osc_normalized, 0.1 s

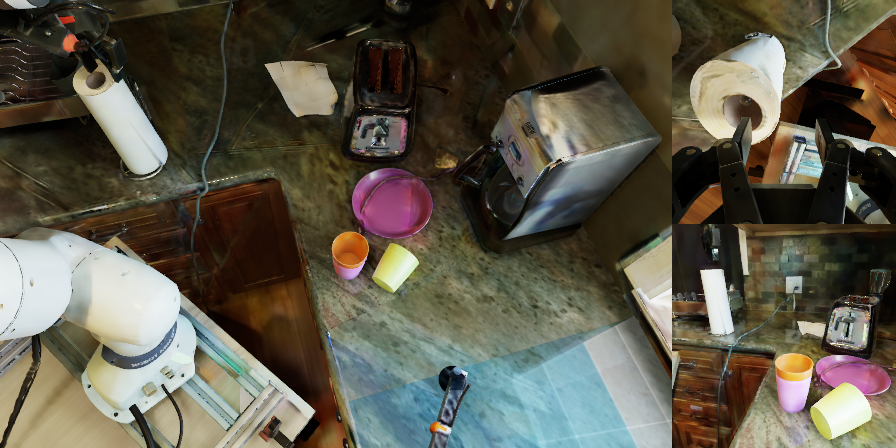R 279 342 325, 0 -1 -100, 27 -96 1, 57. Camera 27 -413 1009, 36 29 -89, 63 -77 1

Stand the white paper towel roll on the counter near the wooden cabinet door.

[-0.001, 0.003, -0.016, 0.000, 0.000, 0.000, -0.32]
